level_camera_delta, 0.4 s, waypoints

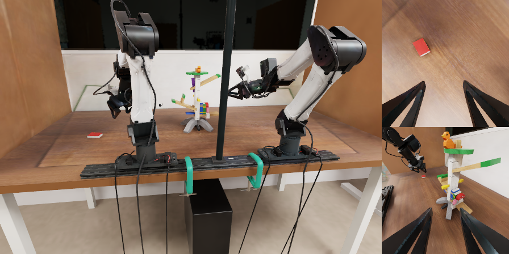R 171 175 893, -89 25 37, 38 -1 93, 50. L -313 265 864, -38 86 34, 56 -8 82, 69. Camera 378, 0 36 93, 100 0 0

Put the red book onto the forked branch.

R500500500500500500501 L389509499479463461501
